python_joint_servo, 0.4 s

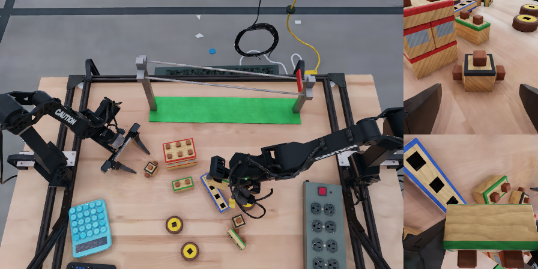R joints 7 96 56 -9 8 -78, -33 -30 101, 5 67 -74, 11 73 67, 63. L joints 50 95 15 11 66 67, 48 213 30, -48 -79 -38, -86 51 1, 70. Camera -304 2 1023, 41 1 -91, 0 -100 -1
right.servo_j([0.130, 1.668, 0.975, -0.156, 0.145, -1.359])
right.gripper.move(0.063)
left.servo_j([0.874, 1.663, 0.265, 0.195, 1.151, 1.165])
left.gripper.move(0.070)

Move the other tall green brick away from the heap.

right.servo_j([0.053, 1.588, 0.939, -0.217, 0.218, -1.697])
right.gripper.move(0.023)
